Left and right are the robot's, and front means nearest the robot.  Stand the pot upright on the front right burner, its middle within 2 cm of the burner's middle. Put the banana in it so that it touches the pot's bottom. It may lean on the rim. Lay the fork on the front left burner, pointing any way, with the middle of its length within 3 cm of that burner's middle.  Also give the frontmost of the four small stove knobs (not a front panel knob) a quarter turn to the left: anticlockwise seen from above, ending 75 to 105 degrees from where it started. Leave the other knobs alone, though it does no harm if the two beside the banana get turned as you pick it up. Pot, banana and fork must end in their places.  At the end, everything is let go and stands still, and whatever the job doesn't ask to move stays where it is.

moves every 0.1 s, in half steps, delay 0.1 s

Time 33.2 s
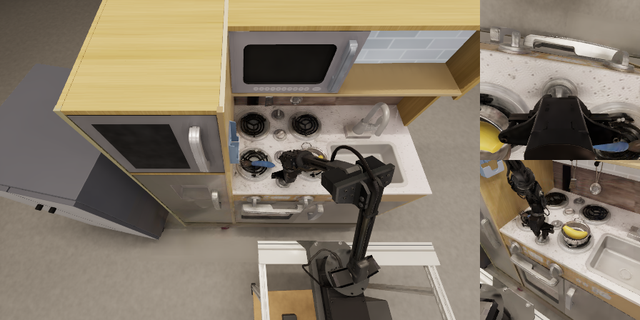C565 R537686319500600501599500515020

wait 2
R500472500500500500509
R499442502500500500509
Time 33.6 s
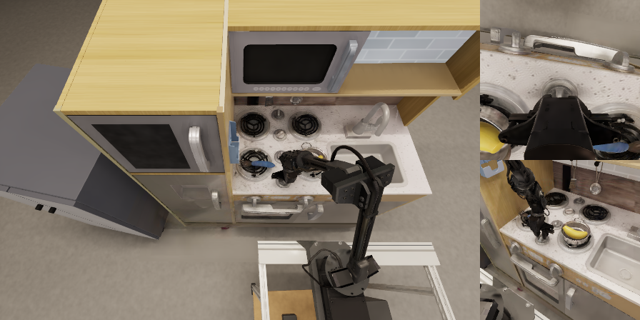C565 R537686319500600500599500515022

R497416508502500501526
R496396517506502502522
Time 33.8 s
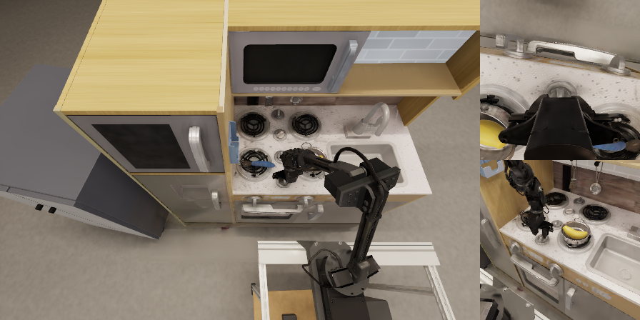C565 R538681317501600497599499515033

R495430516508500503511
R496468514508500503500
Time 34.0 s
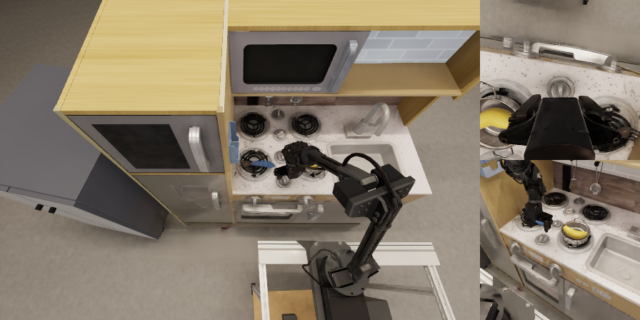C565 R538673318501600497599499515049

R500490504
R498492503
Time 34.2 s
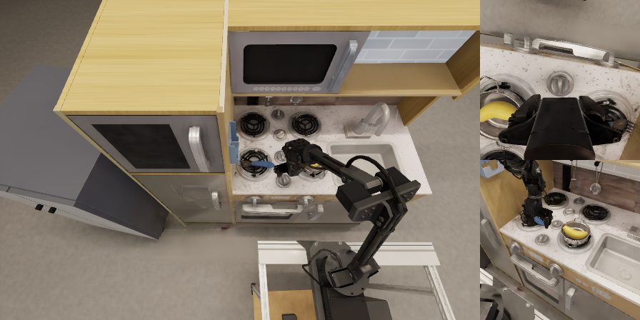C565 R538672319501600498599499515049

R498494503
R500492504
R501494503
R499496502
